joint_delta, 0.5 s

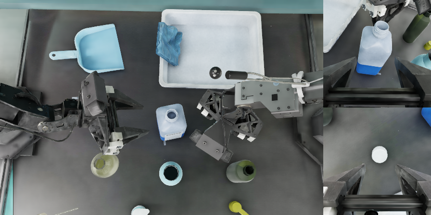R joints -1 3 33 4 54 -61, 2 -143 67, -4 1 -100, 54 84 -1, 47. L joints -10 -11 53 -48 -22 22, -14 61 155, 13 -89 -44, -93 -26 25, 60. Camera -160 5 803, 26 1 -97, 2 -100 -1

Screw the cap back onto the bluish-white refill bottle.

R510506492480511500501 L480635564721144388504
